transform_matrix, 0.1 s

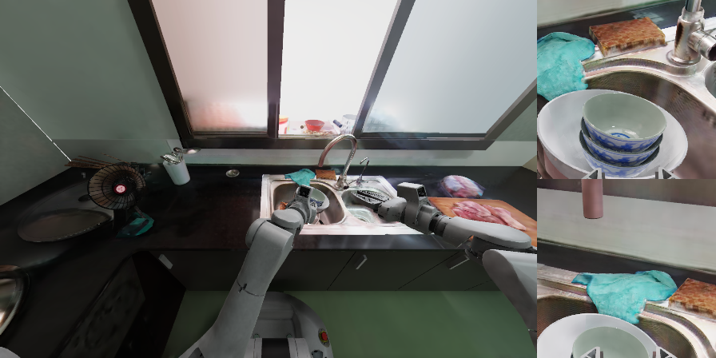R 506 -350 175, 85 36 -38, 39 -92 0, 28. L 510 -157 122, 74 -43 -52, -49 -87 3, 27. Base. Camera 53 25 615, 78 0 -62, 0 -100 0
right matrix: 0.345 0.389 0.854 0.506 0.149 -0.921 0.360 -0.350 0.927 0.003 -0.376 0.175; gripper: 0.028
left matrix: 0.464 -0.490 0.738 0.510 -0.231 -0.871 -0.434 -0.157 0.855 0.031 -0.517 0.122; gripper: 0.027
base: 0.000 0.000 0.000

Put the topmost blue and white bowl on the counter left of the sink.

right matrix: 0.347 0.390 0.853 0.506 0.150 -0.921 0.360 -0.350 0.926 0.003 -0.378 0.175
left matrix: 0.463 -0.489 0.739 0.511 -0.231 -0.872 -0.432 -0.156 0.856 0.030 -0.517 0.122; gripper: 0.028
base: 0.010 0.003 0.000
